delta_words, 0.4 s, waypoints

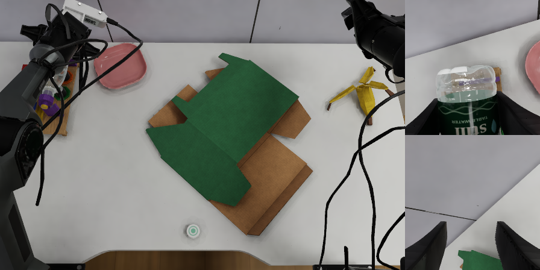R 306 568 481, -9 58 81, 64 66 -40, 50. L -332 717 535, -42 79 45, 87 48 -3, 56. Camera 856, 1 92 39, 100 -1 0

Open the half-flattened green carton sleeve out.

R down 76 near 21 tipnear 17 cw 11 tipleft 22 open 1 L left 3 down 2 near 2 ccw 1 tipright 1 close 40
